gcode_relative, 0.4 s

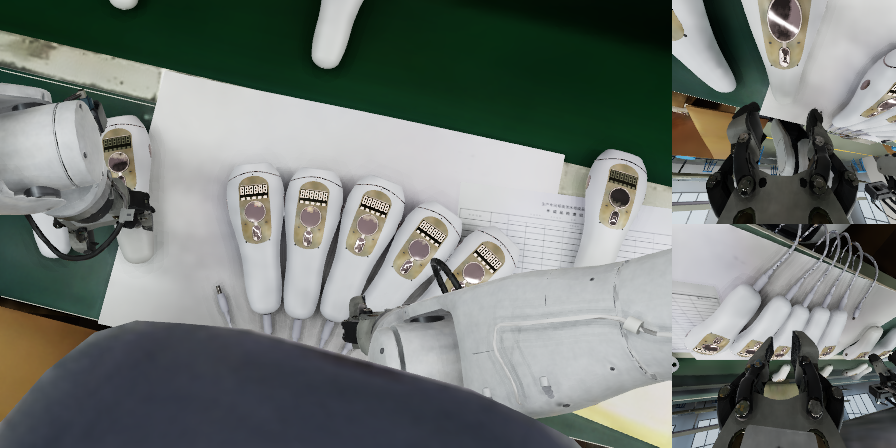R 229 -47 98, 14 19 -97, -33 93 13, 24. L 265 277 89, -10 -5 -99, 43 -90 0, 59. Camera 190 -10 974, 16 4 -99, 24 -97 0

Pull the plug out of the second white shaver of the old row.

T1 G91 G1 X-0.7 Y0.8 Z-0.2 A0.0 B0.0 C0.0 S23.8
T2 G91 G1 X-0.3 Y-58.4 Z-0.4 A0.1 B0.4 C-0.3 S58.3
